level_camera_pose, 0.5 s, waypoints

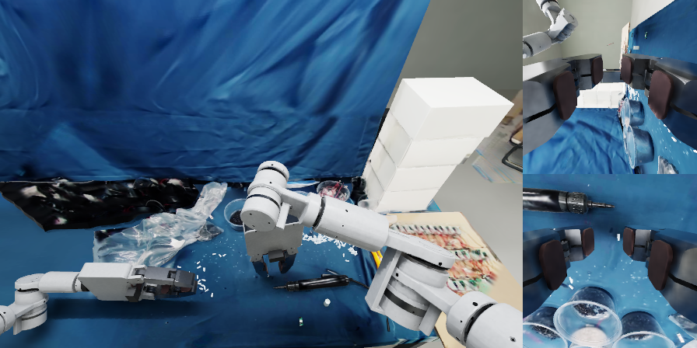R 60 803 373, 6 100 1, -99 6 -15, 50. L -176 715 288, 100 1 0, -1 100 0, 36. Base. Camera 864, 2 70 72, 100 -2 0
R515701343506600501401506485050 L456679322600501500499600500036 B500500500

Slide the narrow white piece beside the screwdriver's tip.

R514701344506600501401506485050
